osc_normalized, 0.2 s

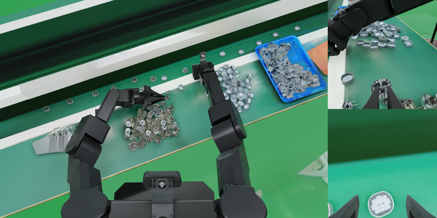R 717 -189 17, 78 16 -60, 20 -98 1, 51. L 505 -3 98, 9 -97 -22, -100 -9 -2, 8. Camera 27 -2 1226, 35 0 -94, -2 -100 0

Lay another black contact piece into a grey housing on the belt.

[0.006, -0.001, -0.034, 0.000, 0.000, 0.000, -0.04, 0.000, 0.000, 0.000, 0.000, 0.000, 0.000, 0.93]
